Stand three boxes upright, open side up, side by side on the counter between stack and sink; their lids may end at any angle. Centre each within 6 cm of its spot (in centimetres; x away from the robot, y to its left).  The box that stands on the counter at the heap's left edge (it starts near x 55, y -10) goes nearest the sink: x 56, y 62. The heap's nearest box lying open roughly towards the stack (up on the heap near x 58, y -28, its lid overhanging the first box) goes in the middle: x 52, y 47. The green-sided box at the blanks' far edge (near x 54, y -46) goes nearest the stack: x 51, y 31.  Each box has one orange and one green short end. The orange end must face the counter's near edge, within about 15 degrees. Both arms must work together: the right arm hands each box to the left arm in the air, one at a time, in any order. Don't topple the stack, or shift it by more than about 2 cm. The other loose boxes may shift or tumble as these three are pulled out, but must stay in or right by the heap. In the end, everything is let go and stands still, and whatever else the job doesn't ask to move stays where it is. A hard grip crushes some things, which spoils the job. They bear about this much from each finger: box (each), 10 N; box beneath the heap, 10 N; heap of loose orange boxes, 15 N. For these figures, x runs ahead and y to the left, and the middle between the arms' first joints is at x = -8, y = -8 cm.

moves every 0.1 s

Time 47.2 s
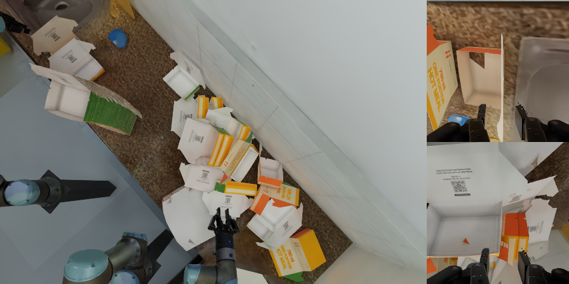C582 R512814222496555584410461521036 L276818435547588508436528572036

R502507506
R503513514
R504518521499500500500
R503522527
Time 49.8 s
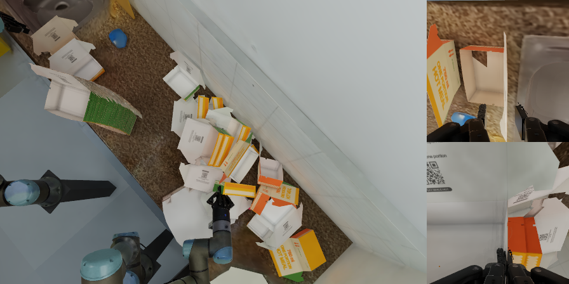C582 R509828245498555583411462523003 L278815434548587508437527573036

R480476476498505502498 L520472482504502496500
R473467469498506503498 L527462475506504495500
R470463466498507504498 L530457473507504494500
R472458474498508506498 L533454470507505494500
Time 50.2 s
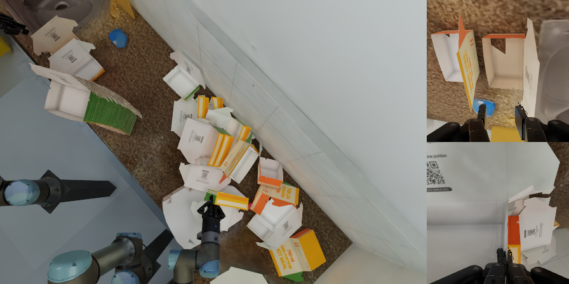C582 R499816234502558582415459532002 L287801425554583513442526577036

R476455482498509508498 L533454471507504493500
R484450500499510512498 L533455471507504494500
R489446509499511515498 L533455471507504494500
R494444521500511517498 L532454470507504494500
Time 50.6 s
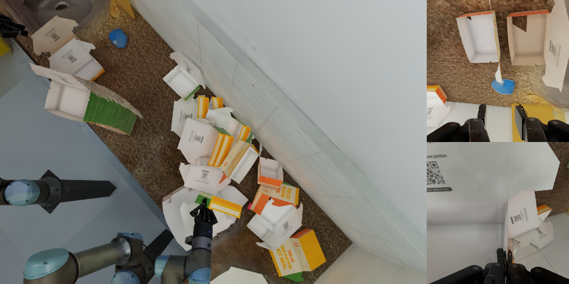C582 R493798234504559580427447543002 L299784414561577517448523582036

R495442524500511518498 L532454470507504493500
R495442527501511519498 L532454470507504493500
R495442526500512519498 L533455471507505494500
R496443526500512519498 L533455471507505494500
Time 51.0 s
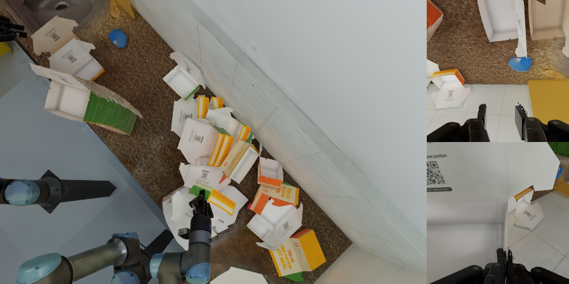C582 R492776244502560580449432552002 L311767403568570521454519587036

R496442526500512519498 L532455471507504494500
R496442526501511519498 L532455470507504493500
R495443526500511518498 L532455470507504494500
R494444528500511518498 L533455470507504494500
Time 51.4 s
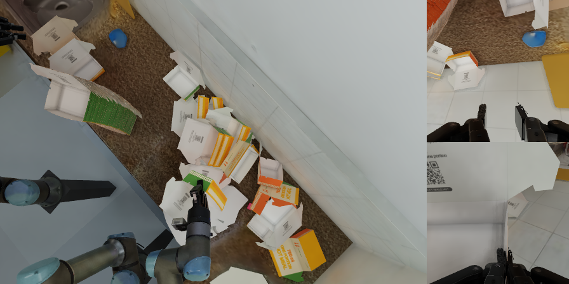C582 R490755253500559581474422557002 L322750392575562523460514591036

R493446530500512519498 L533455471507504494500
R489450534502513519498 L534456471507504493500
R485454537502513518498 L534456471507505493500
R480459542503513517498 L535457472507505494500
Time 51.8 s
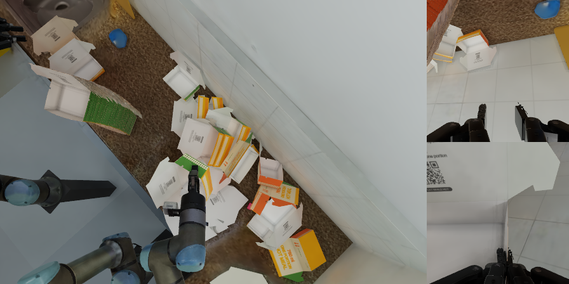C582 R486737266499557582502418557002 L334733382581554524466508594036

R478461545503513517498 L536457472507505494500
R476463547504514517498 L537456472507504494500
R476463548504514517498 L537455471507504493500
R476464548504514517498 L536457472507504493500
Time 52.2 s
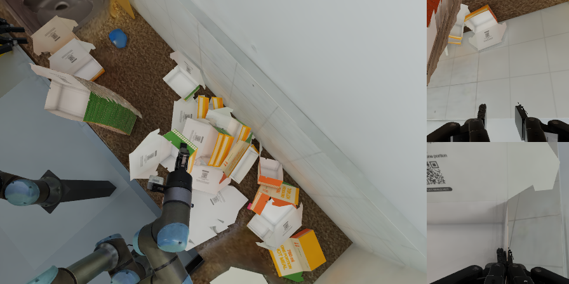C582 R478723283502553585530419550002 L348716371586545525472502596036

R477464548503513517498 L536456472507504493500
R476463547503513516498 L536456472507504494500
R476463547503513516498 L537455472507504494500
R476464547504514517498 L536456472507504494500
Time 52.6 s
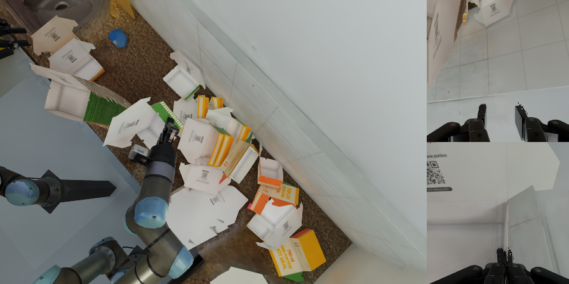C582 R469709301506550586554426540002 L361700361591535524476495597036

R477464547504514517498 L536456472507504493500
R477464547504514517498 L536456472507505493500
R476464547503513516498 L537456472508505493500
R476465548503514517498 L537456472508504494500
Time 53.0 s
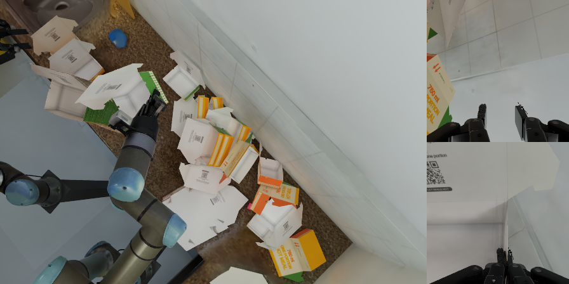C582 R460695318511548587575438524002 L374683350595525521481487597036

R476465548503514517498 L537457472507504494500
R479468543503512515498 L532460475506504494500
R481472537503510513498 L529465478505504495500
R487482526502507509498 L521477486504502497500
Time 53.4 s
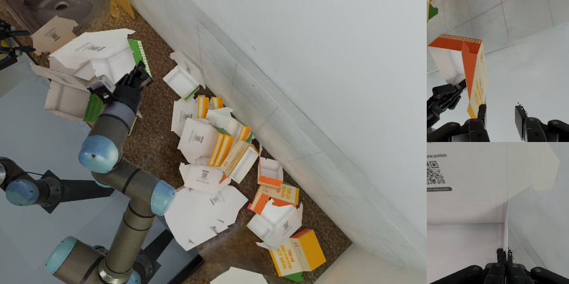C582 R453683333515546587588453510002 L385669341597516518485481597036

R491488519501506507498 L516484490503501498500
R496496509500503503498 L508494496
R498498504 L504498498
hold
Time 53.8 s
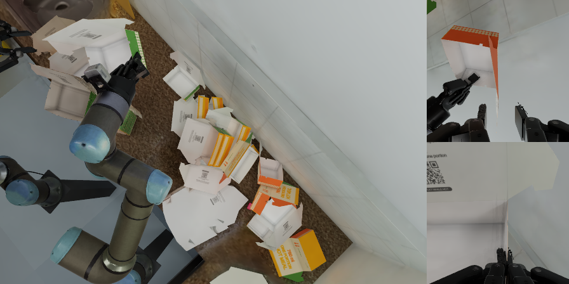C582 R451681337517546587590456506002 L388666339597515518485479597036

hold
hold
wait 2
L517504504499501499500
L548511509499501498500
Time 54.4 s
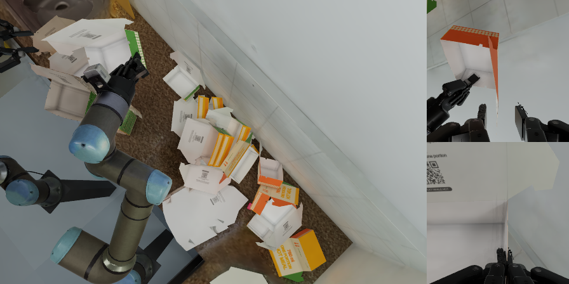C582 R451681337517547587590456506002 L392667340597514518485480597036

L561513509500502497500
L540508505
L512502501
hold
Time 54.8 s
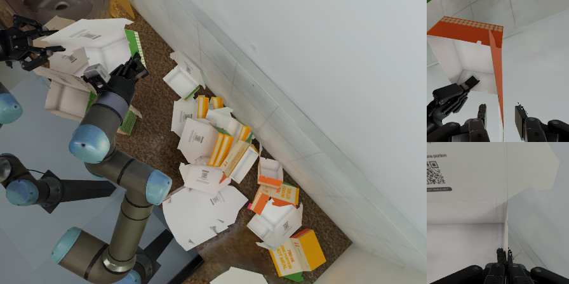C582 R451681337517547587590456506002 L404670342598512516486480597036

hold
hold
L500499500500499500464
L500499500500499500464
L500499500500500500465
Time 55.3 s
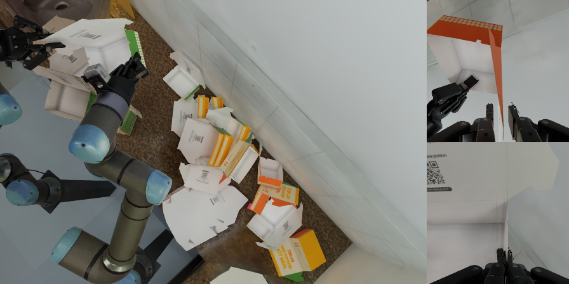C582 R451681337517547587590456506002 L404669342598512517485480597020

L500500500499500500480
L500500501499500500495
hold
hold
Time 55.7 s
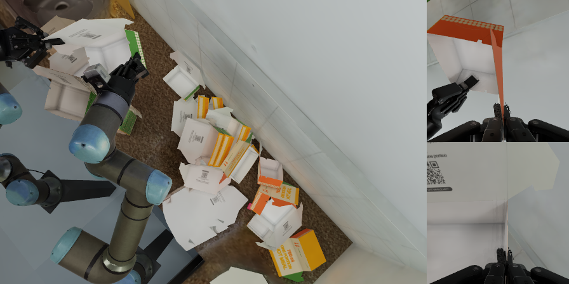C582 R451681337517547587590456506002 L404669342598512517486480597003

hold
R500500500500500500534
R500500500500500500534
R500500500500500500534
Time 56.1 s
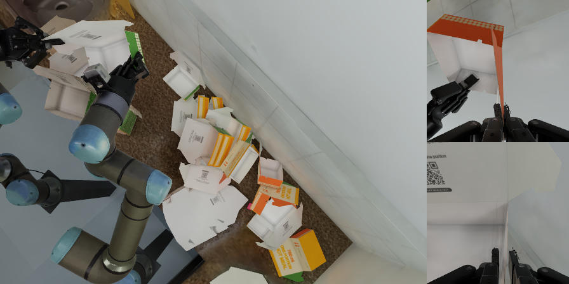C582 R451681337517547587590456506020 L404669342598512517486480597003

R500500500500500500522
R500500500500500500511
hold
hold
R498493488
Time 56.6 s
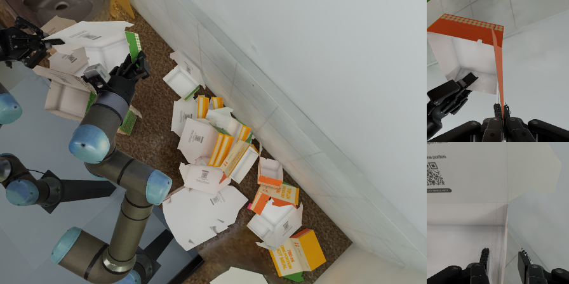C582 R451681337517547587590456506036 L404669342598512517486481597003

R493481465
R491477455
R494486471
R498497492
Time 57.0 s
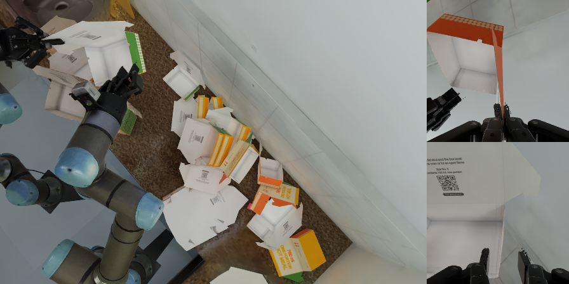C582 R449674324517546587590456506036 L404669342598512517486481597003

R500502501
R500502501
R500502501
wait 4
L496509509499499502498
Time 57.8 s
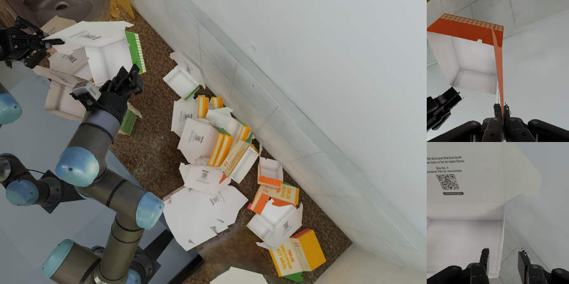C582 R449675325517547587590456506036 L404669342598512517486481597003

L484533534496495505498
L464568567491490509498
L439599593486485511498
L454570564490489508498
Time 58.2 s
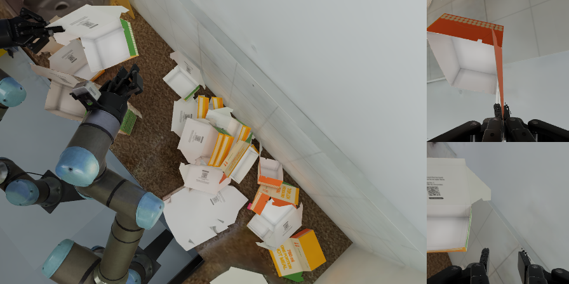C582 R449675325517547587590456506036 L390693366593525527474490596003

L438580564488487508498
L417596566484485508498
L425583557486487506498
L424577542486488504498
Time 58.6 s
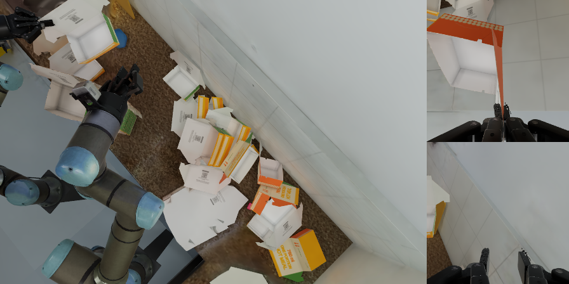C582 R449675325517547587590456506036 L364723387585538537459503591003

L418578535486488503498
L427567530488489503498
L447549516491492501498
L465533508493495501498
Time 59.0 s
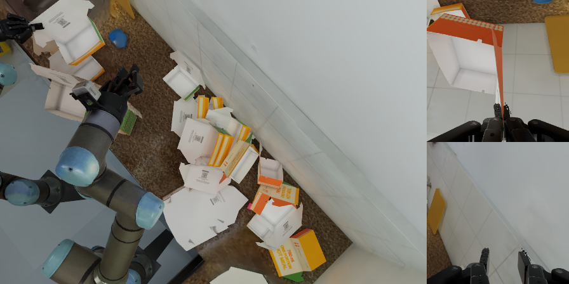C582 R449675325517547587590456506036 L340745396579545541448514584002

L470527506495496500498
L494507500
hold
hold
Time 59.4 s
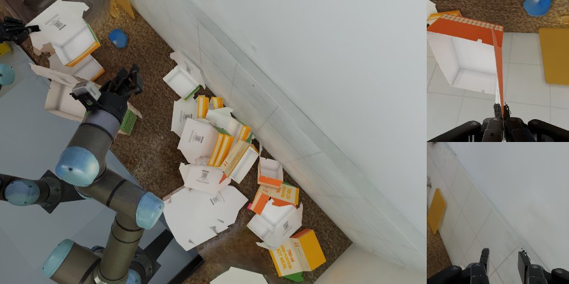C582 R449675325517547587590456506036 L336749397578546542446516583002

hold
L502511502499499501498
L508538508497498502498
L516576514494496503498
L522610514492494503498
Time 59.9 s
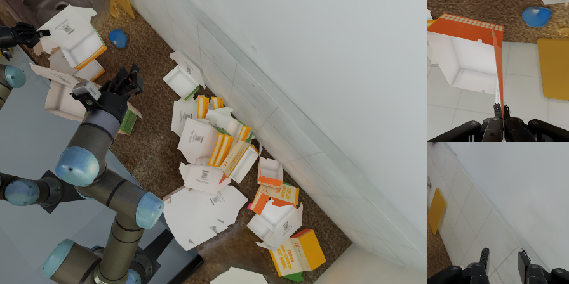C582 R449675325517547587590456506036 L339767401575550542443518580002

L523629506491493504498
L520635495491492504498
L516628484492492505498
L511611476493492504498
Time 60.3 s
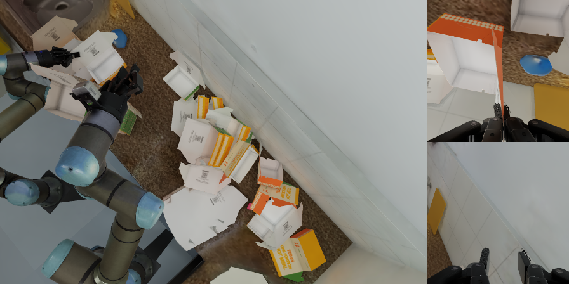C582 R449675325517547587590456506036 L346814398568559544434523571002

L506585475495494504498
L502553482496496502498
L501523492
L500506498
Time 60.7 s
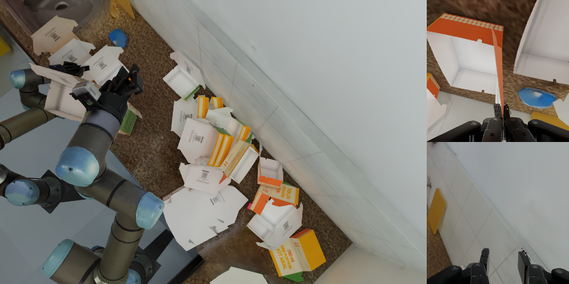C582 R449675325517547587590456506036 L347832393564562544430525567002

hold
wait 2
L498503496
L496505493
L494507490
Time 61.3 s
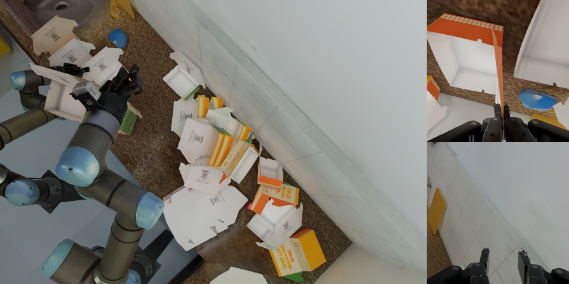C582 R449675325517547587590456506036 L346834391564563544430525567002

L493506489
L494504491
L493502490
L493502489
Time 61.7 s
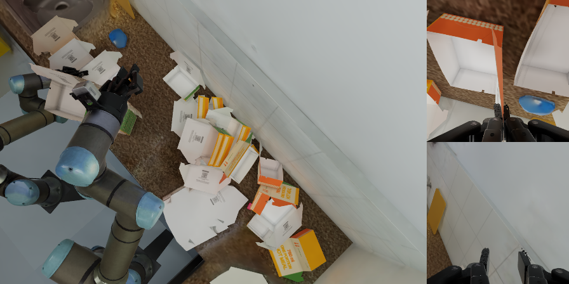C582 R449675325517547587590456506036 L344836387564563544430525567002

L494501491
L496500495
L497500496
L498500496500500500534
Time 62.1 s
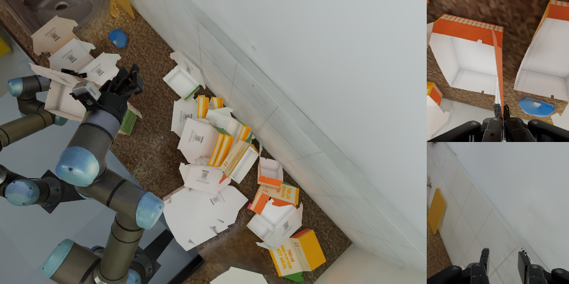C582 R449675325517547587590456506036 L342836385564563544430525567003

L499500498500500500534
L499499500500500500533
L499500500500501500521
L497494499500501500509
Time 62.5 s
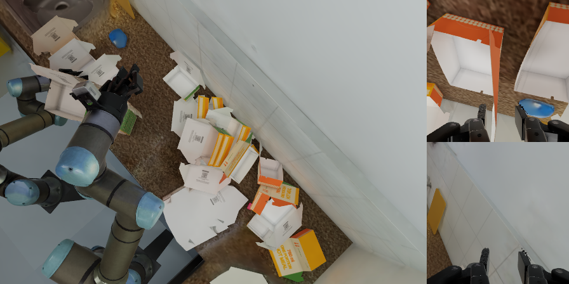C582 R449675325517547587590456506036 L342837384564563544430525567036

L496487497
L491474494
L487465491
L484460490
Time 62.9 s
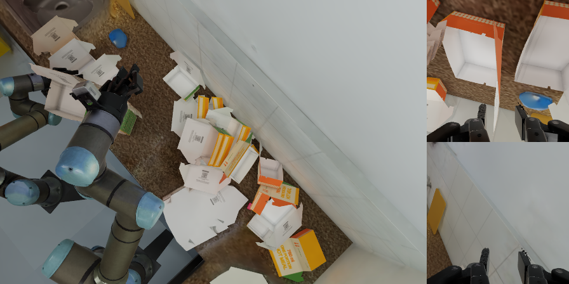C582 R449675325517547587590456506036 L338827382565563543431525568036

L485460490
L489469492
L492476495
L496489498
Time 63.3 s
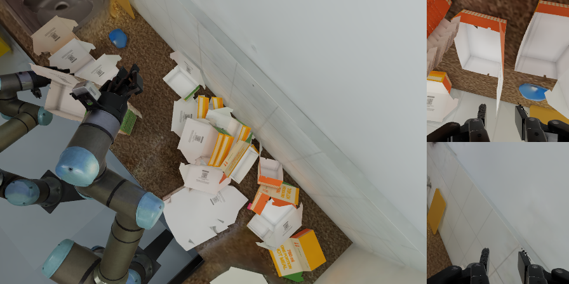C582 R449675325517547587590456506036 L334817379565563543431525568036

L498494500
hold
hold
hold
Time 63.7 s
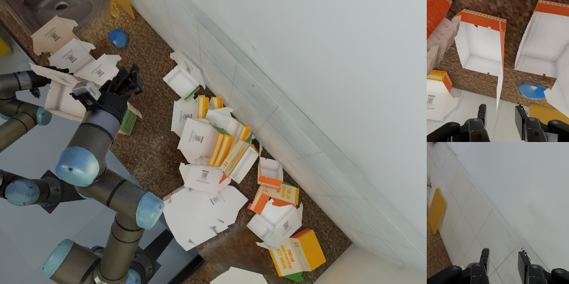C582 R449675325517547587590456506036 L334816379565563543431525568036

hold
hold
hold
hold
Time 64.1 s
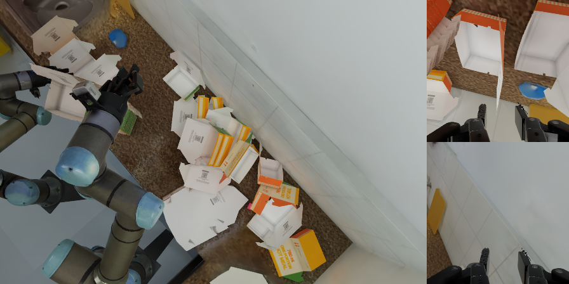C582 R449675325517547587590456506036 L334816379565563543431525568036

hold
hold
hold
hold
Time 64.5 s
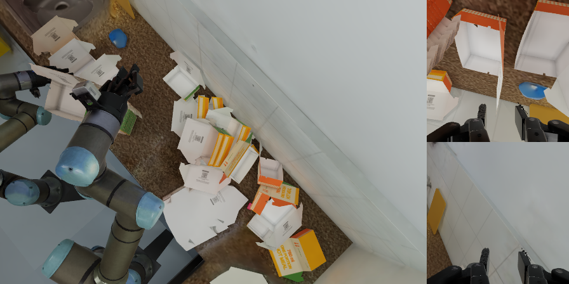C582 R449675325517547587590456506036 L334816379565563543431525568036

done
